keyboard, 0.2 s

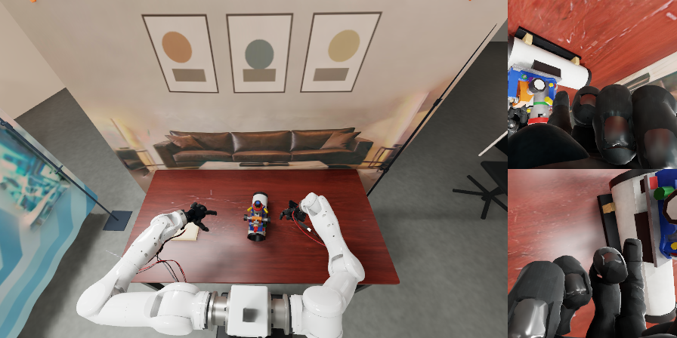R 137 1098 537, -89 16 -43, -5 -97 -25, 46, tips -61 -126 167, -33 -178 166, -30 -151 102, -14 -149 95, -2 -130 70. L -266 1036 493, 39 91 -15, 38 -1 93, 74, tips -58 112 204, -35 196 198, -1 133 118, 2 131 100, 14 126 83. Camera 1282, -1 77 63, 100 2 0

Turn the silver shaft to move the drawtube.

R> d9 r5 s5 i7 q3 l1 z3 L> z2
